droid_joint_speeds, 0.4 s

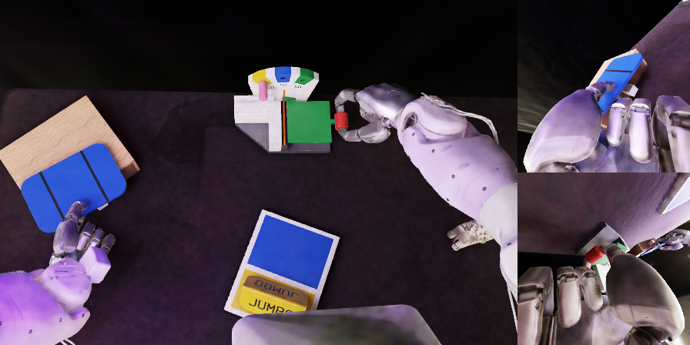R joints 86 -21 -36 40 -59 -5 17, 618 -113 57, 2 47 -88, -100 2 -1, 30, tips -56 -75 197, -51 -111 197, -28 -77 100, -9 -79 93, 10 -87 83. L joints 104 -53 -72 97 88 11 28, 456 381 74, 97 -24 -4, -4 0 -100, 5, tips -42 89 190, -44 101 191, -23 75 103, -3 77 97, 16 85 87. Camera 172 64 1050, 33 -1 -95, -2 -100 0

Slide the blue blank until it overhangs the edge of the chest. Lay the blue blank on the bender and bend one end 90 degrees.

[0.00, 0.00, 0.00, 0.00, 0.00, 0.00, 0.00, 0.91, 0.000, 0.000, 0.000, 0.000, 0.000, 0.000, 0.000, 0.000, 0.000, 0.000, 0.000, 0.000, 0.000, 0.000, 0.000, 0.32, 0.00, 0.15, 0.38, -0.08, -0.41, 0.09, 1.00, 0.000, 0.000, 0.000, 0.000, 0.000, 0.000, 0.000, 0.000, 0.000, 0.000, 0.000, 0.000, 0.000, 0.000, 0.000]
